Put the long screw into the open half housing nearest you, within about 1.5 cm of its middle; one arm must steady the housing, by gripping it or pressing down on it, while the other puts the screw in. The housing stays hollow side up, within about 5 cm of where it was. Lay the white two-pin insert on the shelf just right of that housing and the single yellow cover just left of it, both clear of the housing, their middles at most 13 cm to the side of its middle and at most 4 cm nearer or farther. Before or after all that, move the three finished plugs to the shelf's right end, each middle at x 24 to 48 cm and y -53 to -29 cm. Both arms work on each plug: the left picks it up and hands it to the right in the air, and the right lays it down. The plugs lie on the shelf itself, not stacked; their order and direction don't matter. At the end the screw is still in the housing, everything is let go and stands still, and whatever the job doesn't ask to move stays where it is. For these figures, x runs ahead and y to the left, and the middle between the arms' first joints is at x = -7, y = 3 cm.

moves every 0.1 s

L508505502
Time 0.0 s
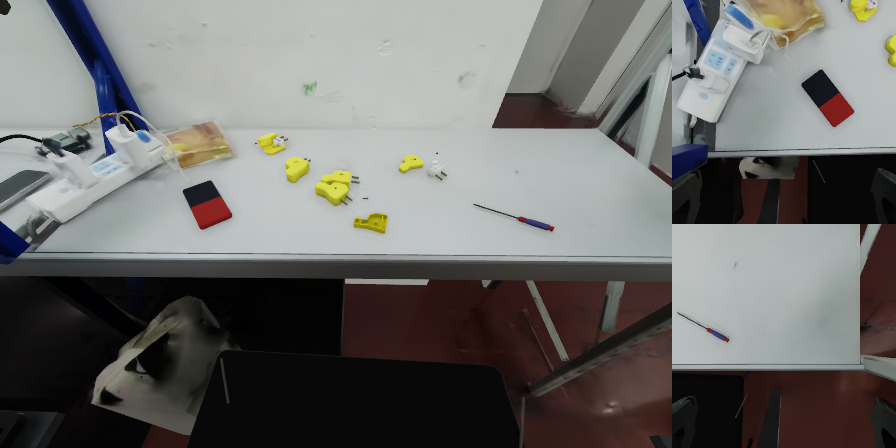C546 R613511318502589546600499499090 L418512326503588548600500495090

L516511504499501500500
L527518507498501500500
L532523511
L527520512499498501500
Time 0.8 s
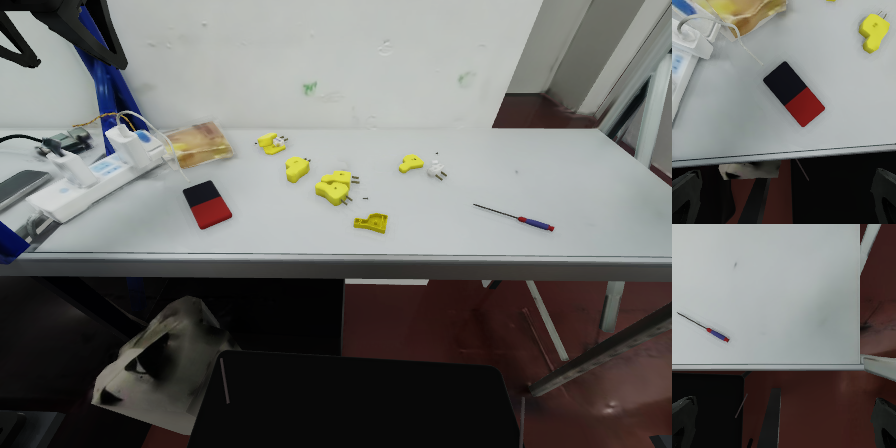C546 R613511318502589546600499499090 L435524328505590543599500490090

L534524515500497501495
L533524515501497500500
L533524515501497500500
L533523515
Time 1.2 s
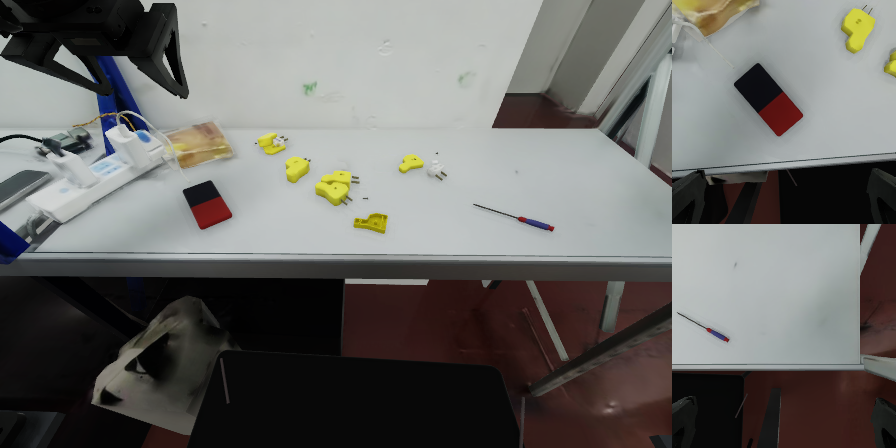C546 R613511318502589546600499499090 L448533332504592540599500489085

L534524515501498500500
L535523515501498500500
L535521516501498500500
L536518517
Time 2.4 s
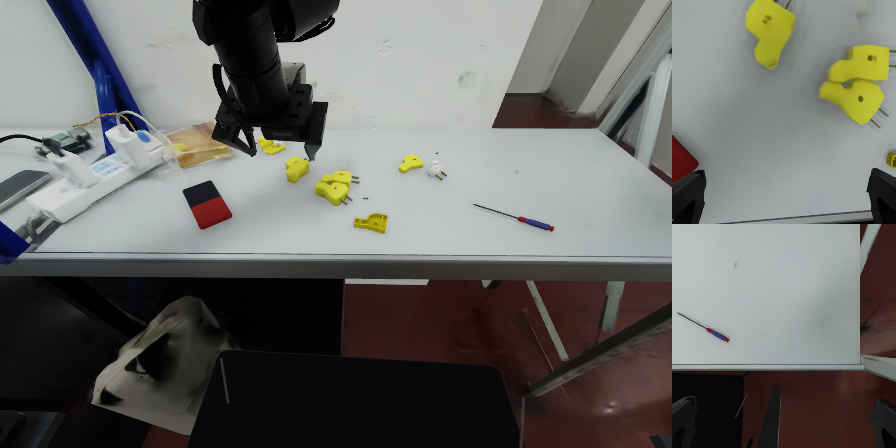C546 R613511318502589546600499499090 L481560342504594534599501486085

L532523514
L522516510
L516515507500499500500
L514512507
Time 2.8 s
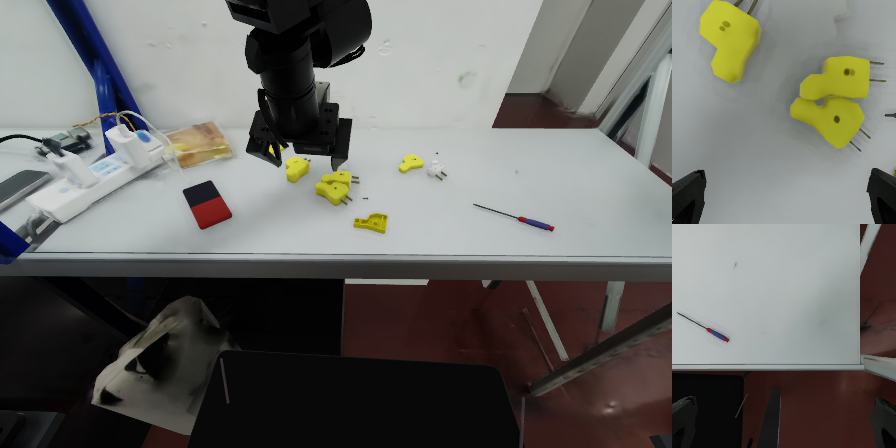C546 R613511318502589546600499499090 L488566345504594534599501486085

L514513508
L513514507500500500500
L511512505
L510509504
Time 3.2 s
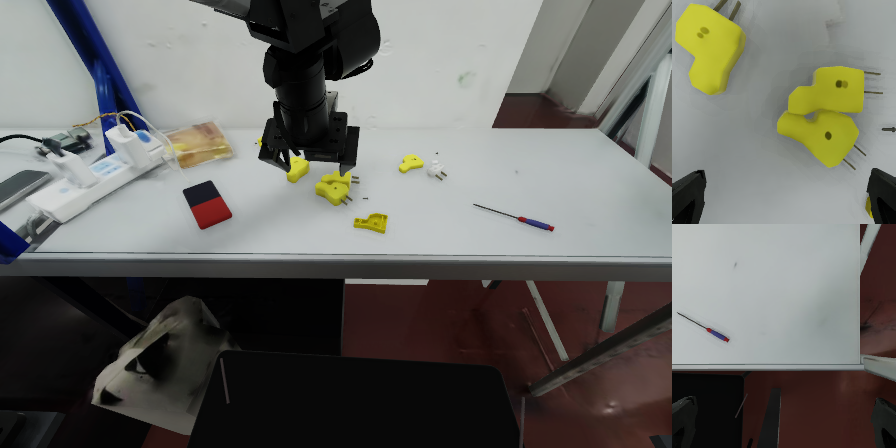C546 R613511318502589546600499499090 L491570347503594533599501487085

L510508504
L510508504
L510509503499500500500
L509509503
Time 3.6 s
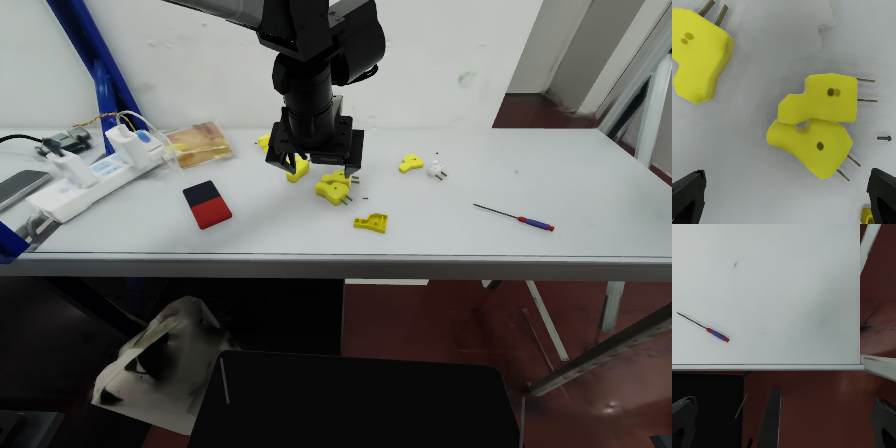C546 R613511318502589546600499499090 L493572348504594534599501486085

L507506502
L504505499
L502503498
L501503498
L502503498
L501503498
L502503498
L501503498
L502503498
L501503498
L501503498
L501503498
L501503498
L504512500499500501493
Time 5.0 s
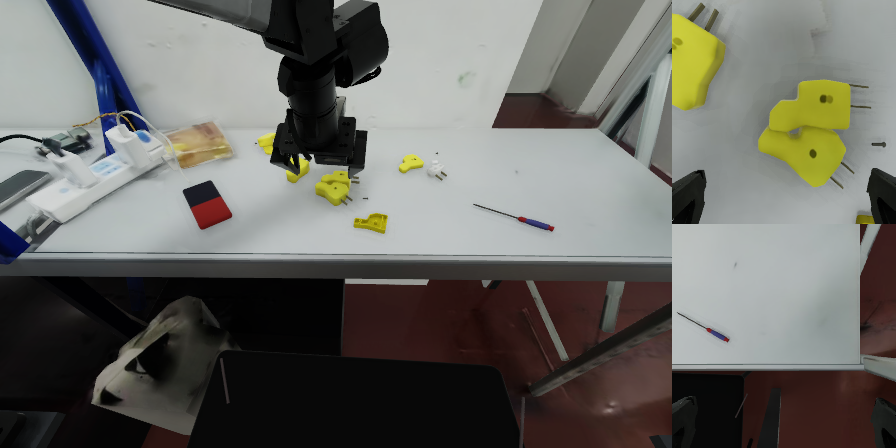C546 R613511318502589546600499499090 L494573349505594534599500486085

L506519501499499501493
L506523502
L505517502
L505511504
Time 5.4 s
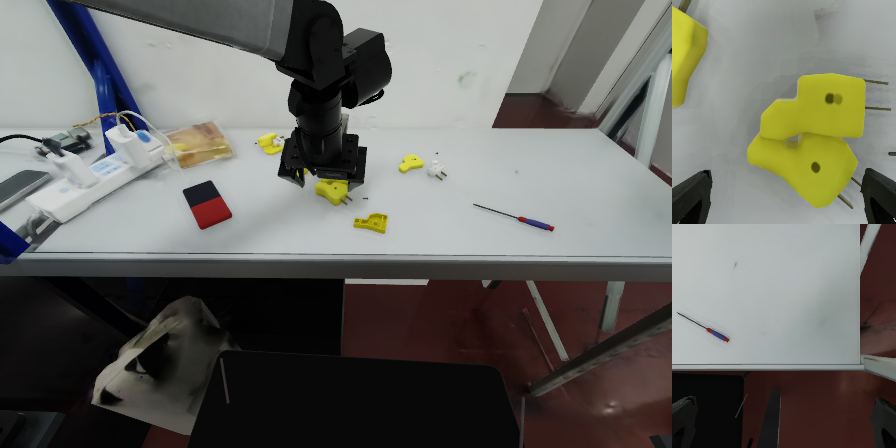C546 R613511318502589546600499499090 L495580348502595531599502487079

L505507506
L505508506
L504511506
L503512506
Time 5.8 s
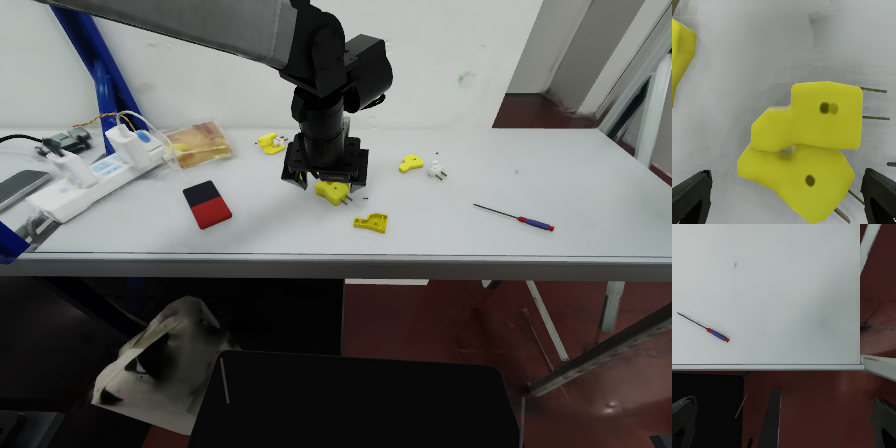C546 R613511318502589546600499499090 L496582349503595532599501487079

L503511506
L503509506
L503505506
L502502505
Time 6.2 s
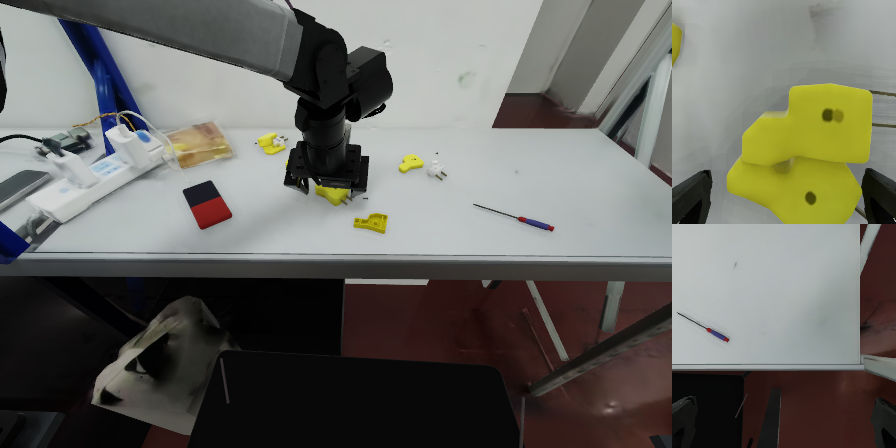C546 R613511318502589546600499499090 L496585350503595532599502487079

L502500505
L502500504
L502500504
L502500504
L501500504
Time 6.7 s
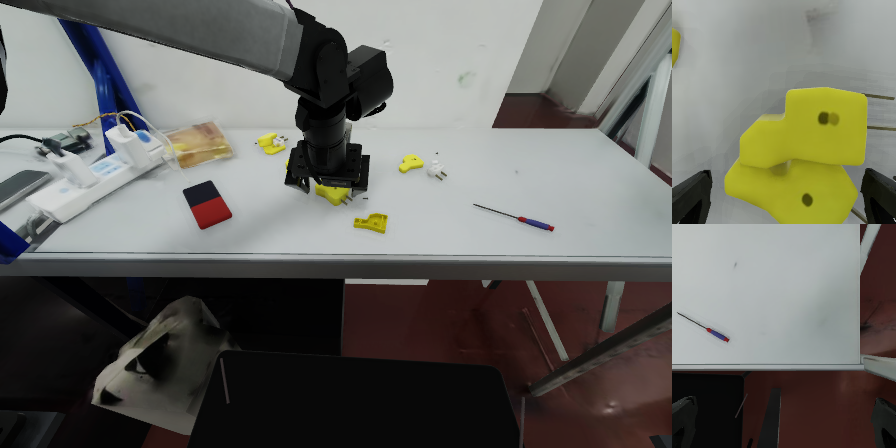C546 R613511318502589546600499499090 L497584350503595532599501487079

L501501503
L501502503
L501502503
L500502503
L501501503
L501502503
L500502503
L500502503501500500472
L500502502501500500472
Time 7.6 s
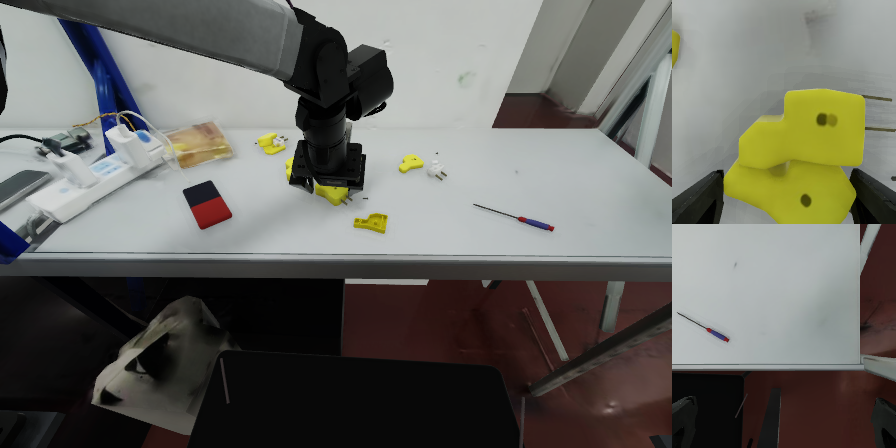C546 R613511318502589546600499499090 L497584350503594533599501487063

L500502502500500500486
L499502503500500500491
L499502502500500500491
L500502502500500500491
R492503502502497501500 L500487500
R485506504505494502500 L499472498
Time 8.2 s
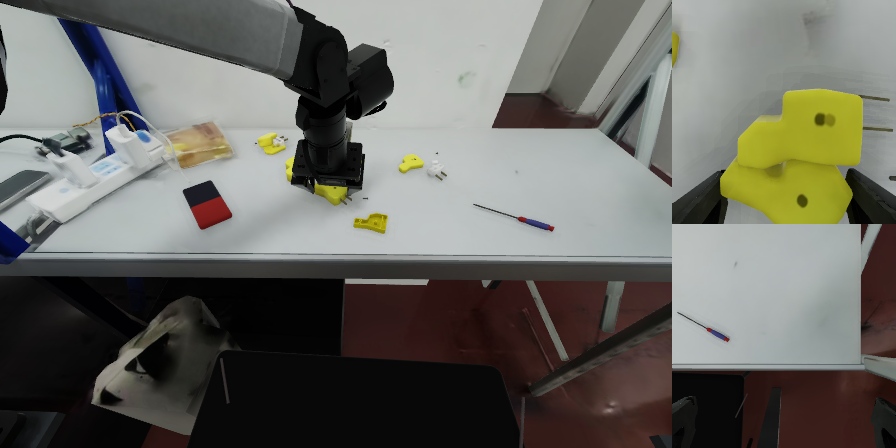C546 R613511318501589545600499499090 L497584350504595532599501487061

R482506505506493503500 L499467497
R478502507510491504500 L500458496500501497490
R475499510513490505500 L502450493500501494490
R471501511514488506500 L506439492501502491490
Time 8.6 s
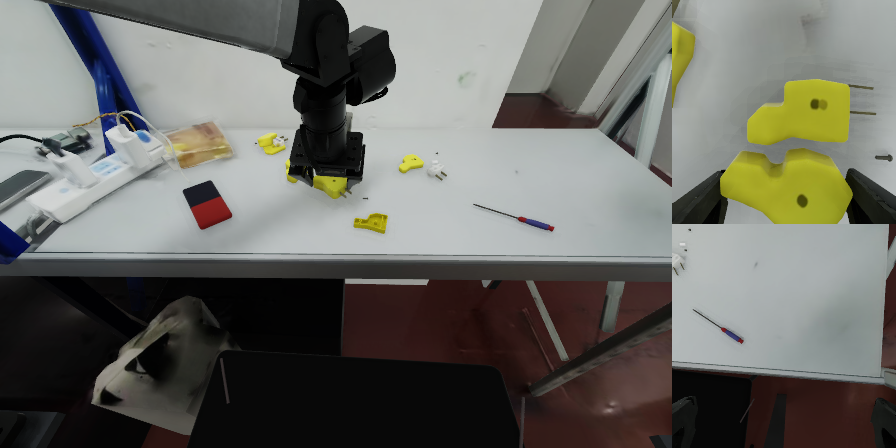C546 R606516318494587549600503507090 L497578349504595530599500486061

R478498510512490505500 L507444495502501491490
R473499512514488506500 L509450497502502485490
R466501514517485507500 L508462496501504480490
R457505515519481508500 L508469495499505476490
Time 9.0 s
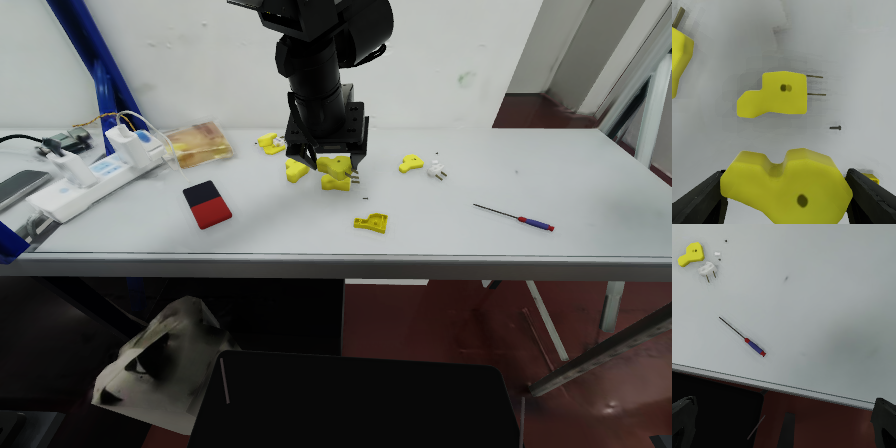C546 R598520319483582555598507519090 L499568346516594529598488484061

R454502517521479509500 L511469498500506472490
R454499520523479510500 L516466505502506469490
R454498520524479510500 L518464505503507468490
R454496520524479510500 L522462504504507467490
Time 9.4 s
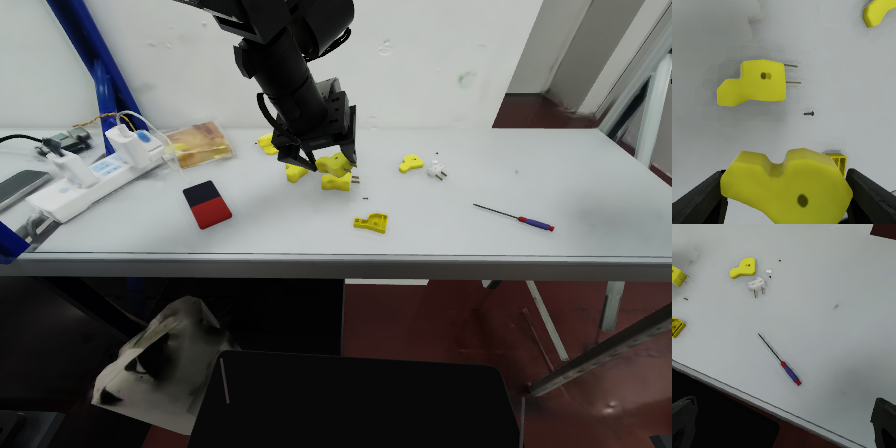C546 R585527322465571561592512538090 L500565344538589525592465483061

R453493520525479510500 L523460503504508467490
R453492520526479511500 L523459503504508466490
R452491519526479511500 L522458503504507466490
R452490518526479511495 L521457503504507466490
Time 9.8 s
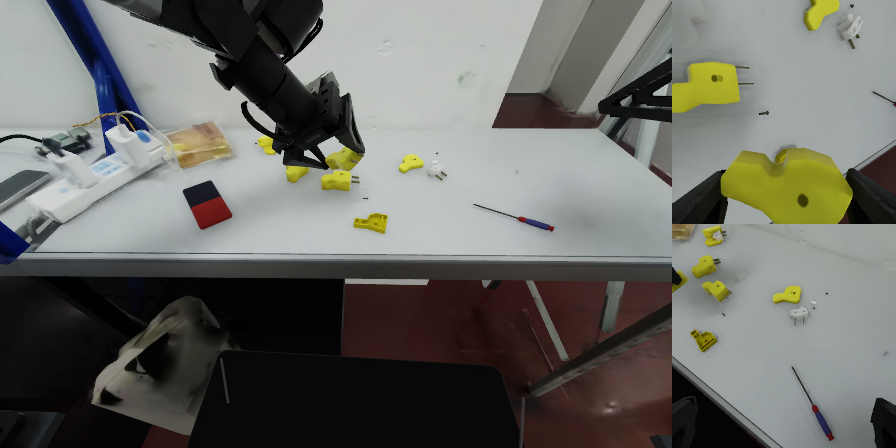C546 R572533325447557563581513557089 L503562344561577521579442480061

R452488519526479511495 L521455502504507466490
R453490518526479512500 L521453502504507465490
R453490517526479512500 L520452501504507465490
R453488515526479512500 L519451500505507464490
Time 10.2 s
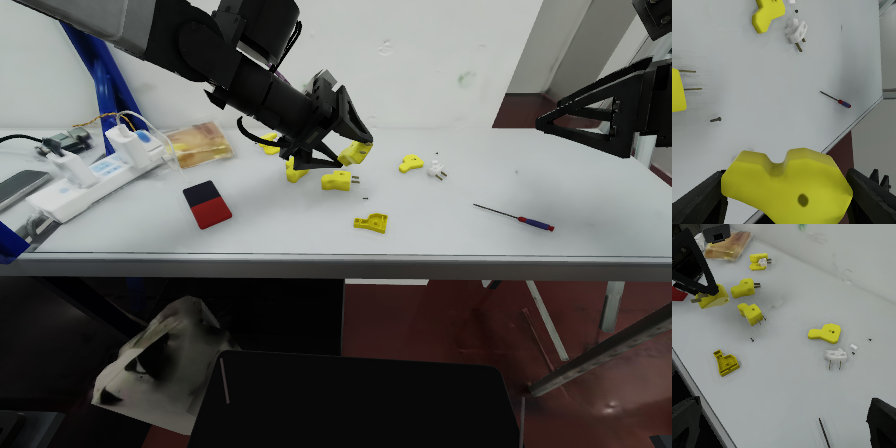C546 R559538329430542558567509574085 L508558343579559516561423480061

R452485514527478513500 L518449500505507464490
R453484513527478513500 L518448500506507464490
R453484511527478513500 L518449500506508464490
R467480506522484511500 L513459500506506473490
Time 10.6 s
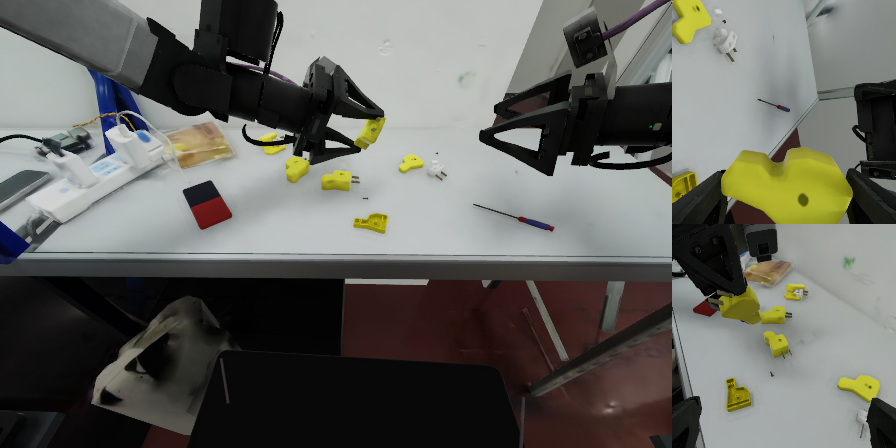C546 R547542333418528549552503585085 L512550343592536514538410478061

R470478504521486511500 L510469499504506476490
R472476504520487510500 L507477498503505478490
R470483504518486509500 L506480498503505479490
R478483504514490507500 L503483499503504484490
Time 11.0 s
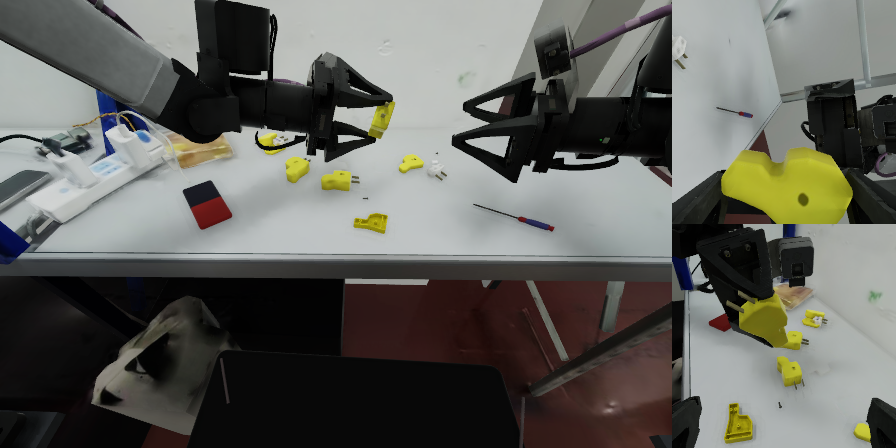C546 R538543335410515540540495592085 L516546343598516510518404478061

R482479504514491507500 L502482499504504485490
R484480503513492507500 L502481499504503486490
R483485503511492506500 L502484499504503487490
R484489502508493505500 L501487498504503489490
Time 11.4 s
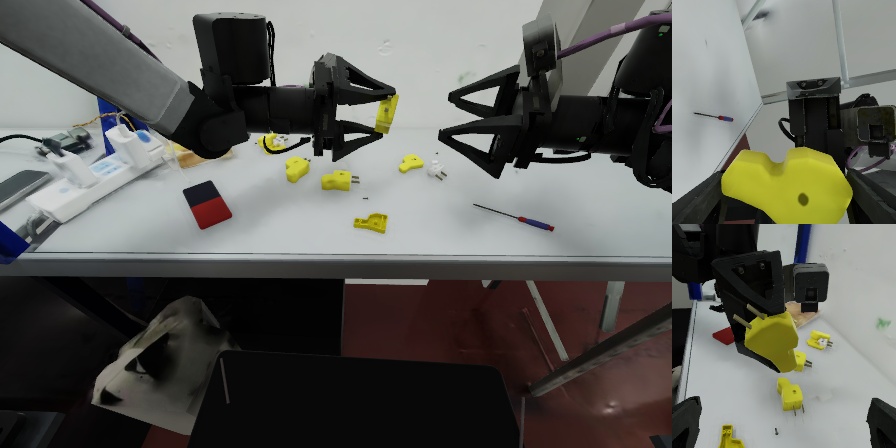C546 R535541336407508536535489593085 L517544343599507509509403478061

R486488501508493505500 L501486498504503489490
R487488502508494505500 L501485498505502490490
R488490502507494504500 L501485498505502490490
R488491501506494504500 L501485498505502490490
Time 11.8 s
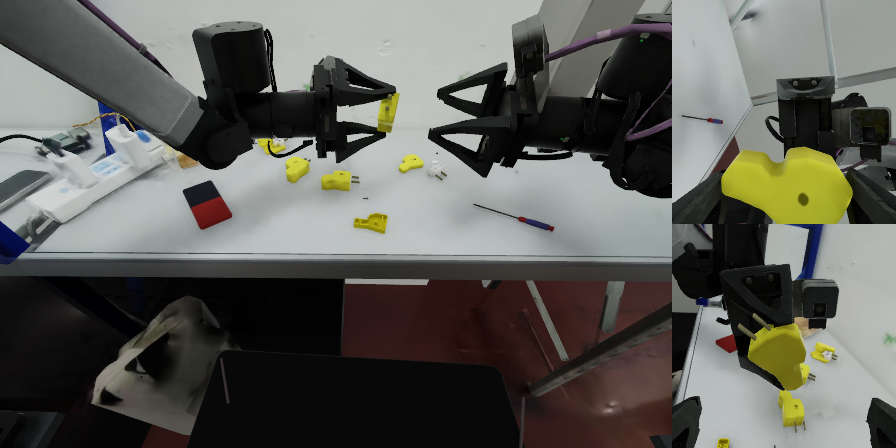C546 R531541337405504532531485594085 L518543343600501508503402479061

R491491501505495504500 L500486499505502492490
R494492500504497503500 L500487499505502493490
R496493499503498502500 L500486499505502494490
R496493500503498502500 L500486499506501495490
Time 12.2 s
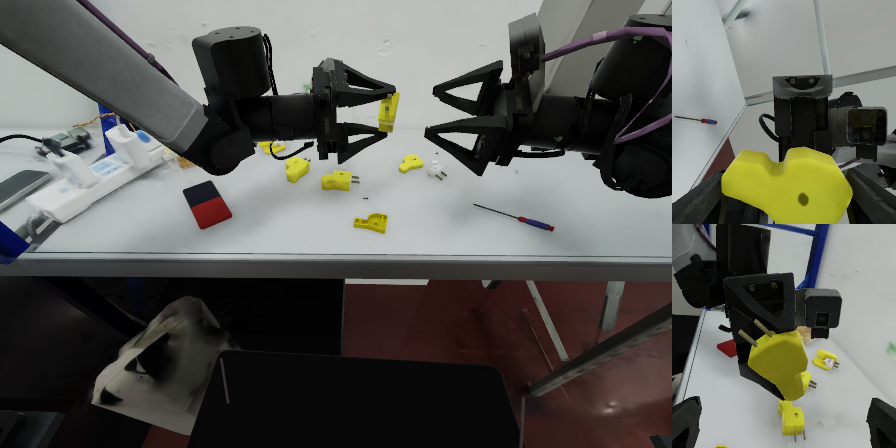C546 R530540337404501529529483594085 L518543343600498507500402480061

R496493500502498502500 L500487500506501495490
R496493500502498502500 L499487500506501496490
R496494500 L499487501506501496490
R496494500 L499487500506501496490
R497495500 L500487500506501496490
R497495500 L500488500506501496490
R497495500 L500487500506501496490
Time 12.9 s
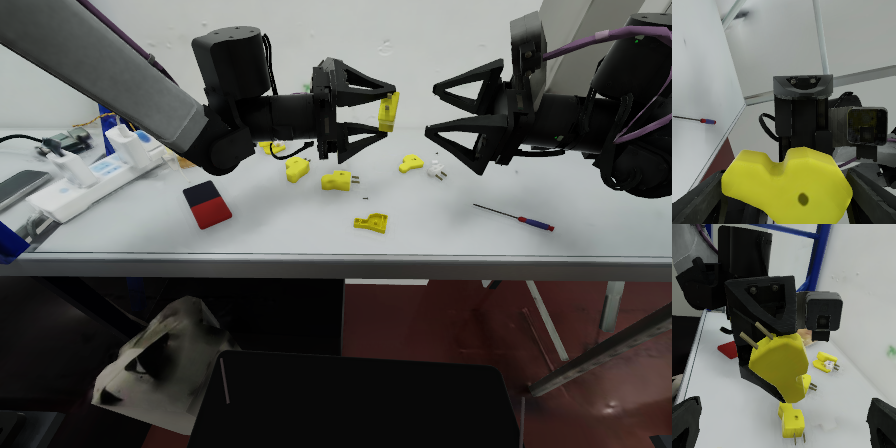C546 R530540337404501529528482594085 L518543343600498507499402480061

R497495500 L500487500505501496490
R497495501 L500487500506501496490
R497496501 L500488500506501496490
R497497501 L500487500506501496490
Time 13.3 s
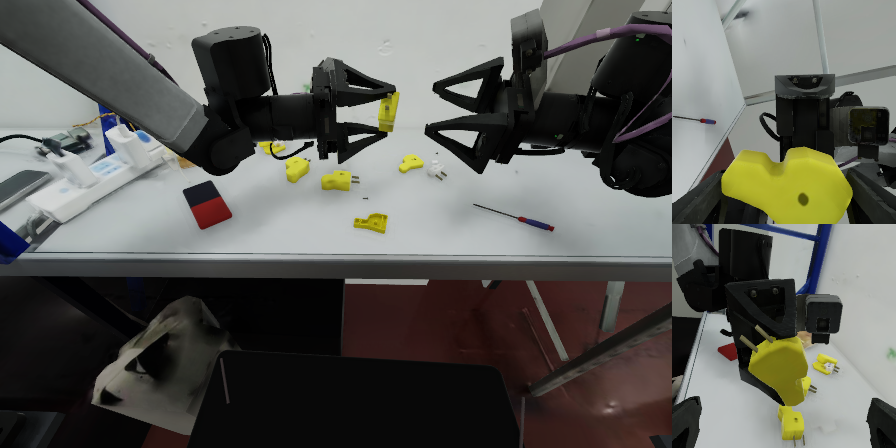C546 R530539337404500528528482594085 L518543343600498507499402480061

R497497500 L499487501506501496490
R497497500 L499487501506501496490
R497497500 L500487500506501496490
R498497501 L500487500506501496490
R498497501 L500488500505501496490
R498497501 L500488500506500496490
R499498500 L500488500506501496490
R499498500 L499488501505500496490
R499499500 L499487501506500496490
L499488501506500496490
L499488501506500496490
L499488501506500496490
L499488501506500496490
L499487501506500496490
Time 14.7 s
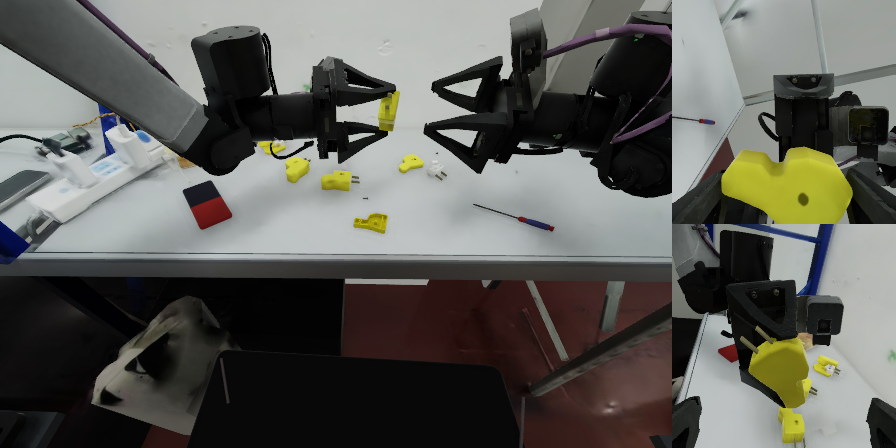C546 R529539337404499528528482594085 L518543343600497507499402479061

R499498501 L500489501505501496490
R499498500 L500491500504501497490
L500493500503501498490
L500495499
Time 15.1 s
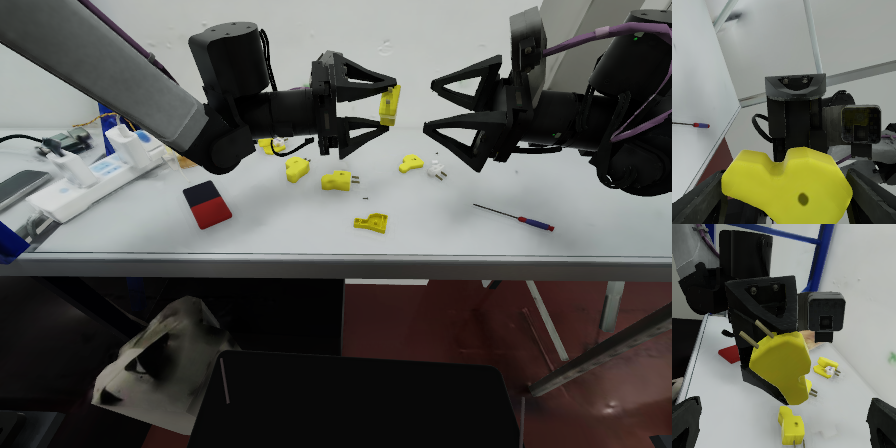C546 R529539337404499528527482594085 L518541343600495506497403477061

L500496499
L500496499
L500496499
L500496500
L500496500
L500496500
L500497500
L500497500
R491501502 L500498500
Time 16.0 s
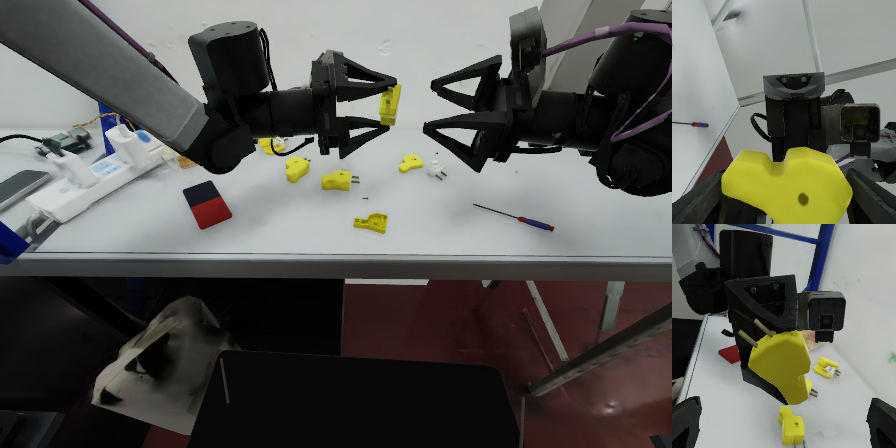C546 R529539337404499527527482595085 L518541343600495506496403476061

R483502503 L500499500500500500490
R479503505
R486504506
R491504508498503499500
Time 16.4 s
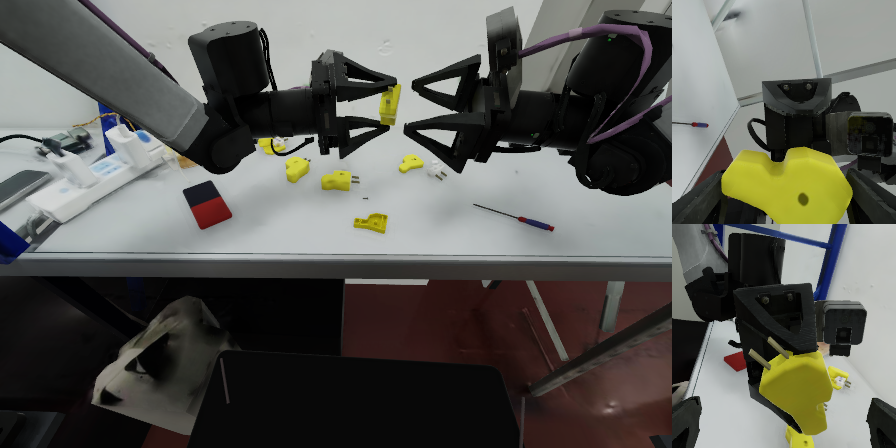C546 R523538336403498524524481595085 L518540343600495506496403476061

R493504509498503499500
R491504508498503499500
R491506508498503499500
R492507507498503499500
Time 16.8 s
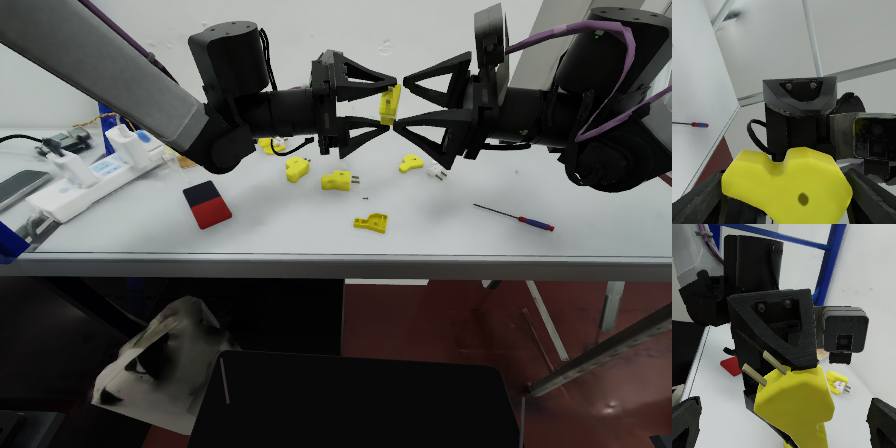C546 R520538337403498525525480595085 L518540343600495506496403476061

R493507508498503499500
R493506508498503499500
R495505507498502499500
R498505506498502498500
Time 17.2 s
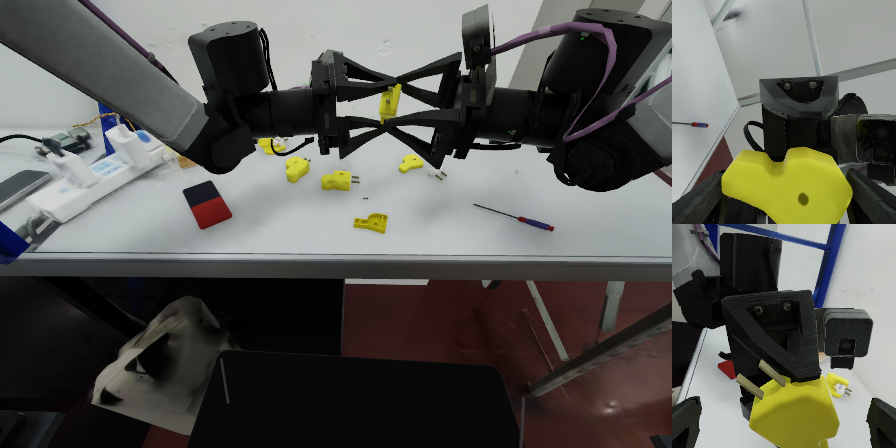C546 R517538338403498525525480595085 L518540343600495506496403476061

R500506505498502498500
R501506505498502498500
R501505504
R501504504
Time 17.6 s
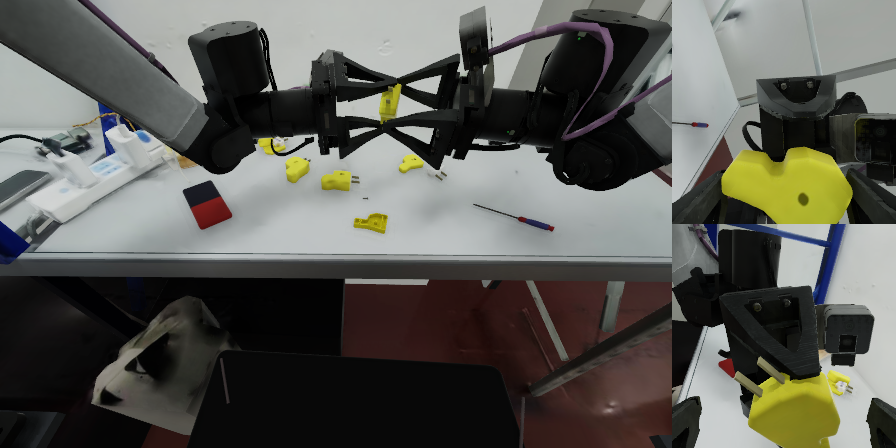C546 R517539338403499525525482595085 L518541343600495506496403477061

R501504504
R501504504
R501503504
R501503504
R501503504
R501503504
R501503504
R501502504
R501502503
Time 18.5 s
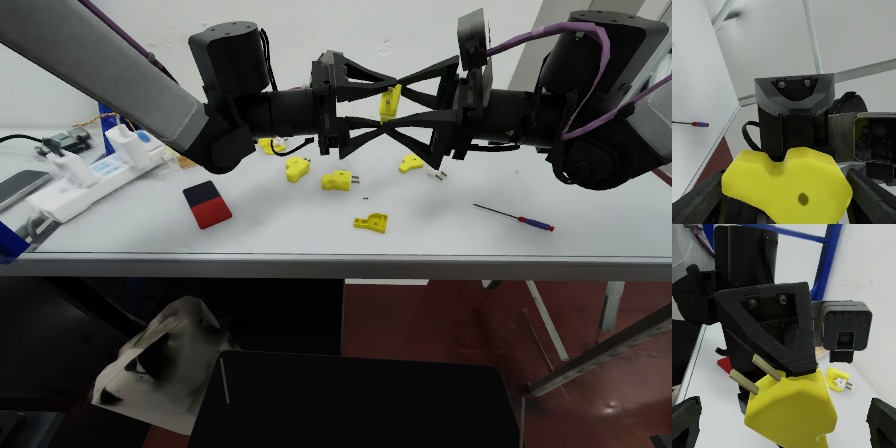C546 R517539339404500526526483595085 L518541343600495506497403477061

R501501502
R501501502
hold
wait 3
R500501501500501500460
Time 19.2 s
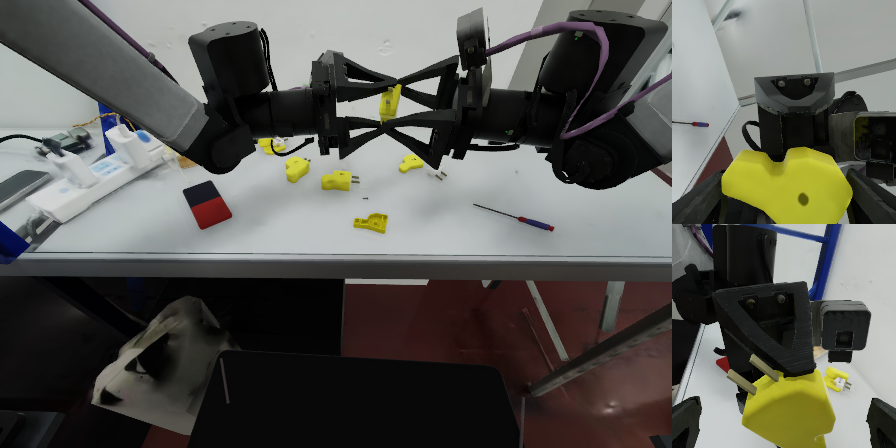C546 R517539339404500527526482595075 L518541343600495506497403477061

R500501500500500500460
R500501500500500500469
R500501500500500500488
R500501499500500500491
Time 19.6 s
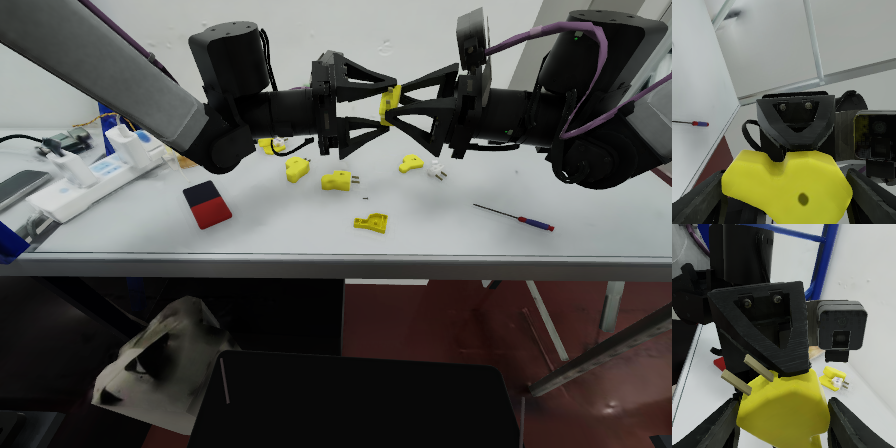C546 R517539339404500527527482595043 L518541342600495506497403477061

R500501499500499500492
R500501499500499500492
L500499501500500500524
R500501499 L500499501500500500524
R500501499 L500500500500500500516
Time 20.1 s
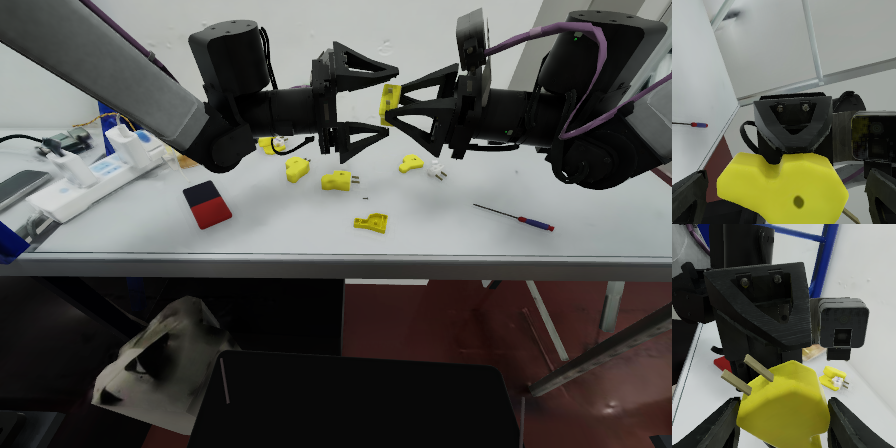C546 R517539339404500527527482595043 L518540343600495506496403476083

hold
hold
hold
R511500496 L487503500
R522500492 L475503499
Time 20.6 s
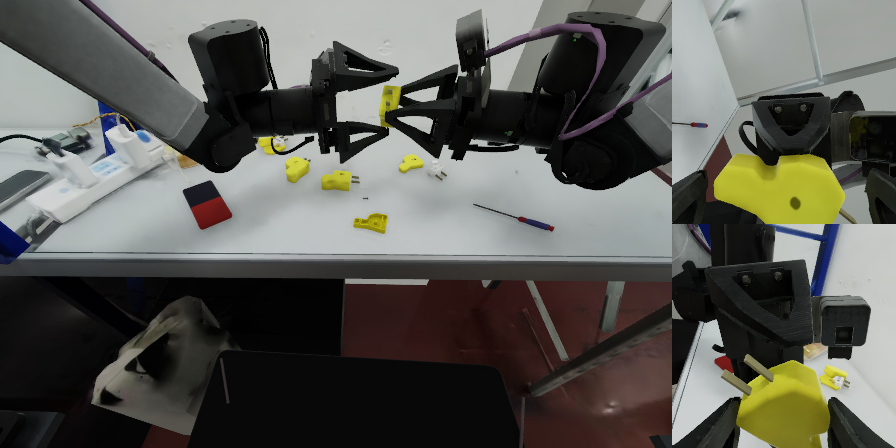C546 R518540339404500527527483595043 L517541343600495506497403477083

R536504491499500497490 L463508503502501502500
R544503491499500494490 L456508507505503503500
R541496491501498493490 L460505507508504503500
R538498491500497488490 L468506503513508507500
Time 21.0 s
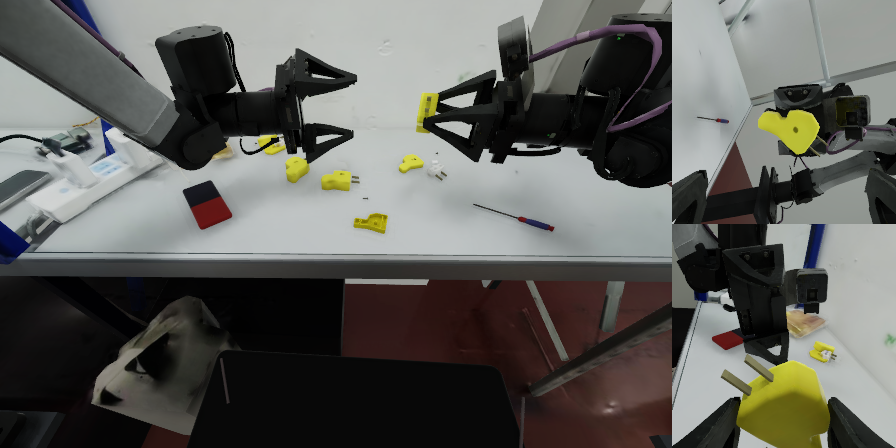C546 R531542340405506530529483594043 L505544348600498506500403474083

R536508489496496482490 L475509499515511511500
R538517489492496477490 L479512498517513514500
R539520490491496475490 L480512501518514515500
R539522490490495474490 L479514503518513515500
